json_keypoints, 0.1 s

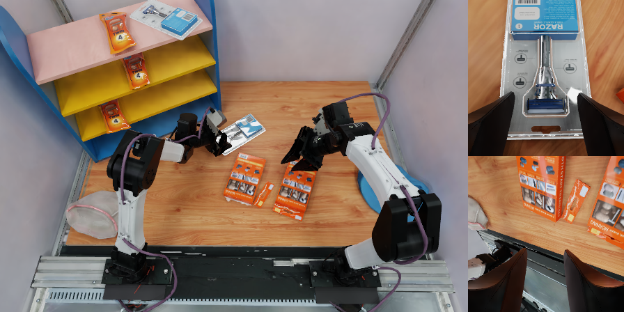R 289 -148 171, 27 56 -78, -24 -75 -62, 41. L 471 62 24, 52 -76 -39, -82 -57 2, 67. Camera -159 0 965, 51 2 -86, 1 -100 -2
{"right": {"points": [256.6, -215.0, 264.9, 295.9, -125.1, 189.5, 281.1, -170.6, 152.0]}, "left": {"points": [408.9, 153.2, 71.4, 435.8, 37.4, 25.1, 507.0, 87.2, 23.4]}}

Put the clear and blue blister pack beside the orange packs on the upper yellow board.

{"right": {"points": [256.6, -215.0, 264.9, 295.9, -125.3, 189.3, 281.3, -170.3, 152.2]}, "left": {"points": [411.7, 147.1, 64.9, 441.7, 31.1, 21.1, 511.5, 82.0, 19.4]}}
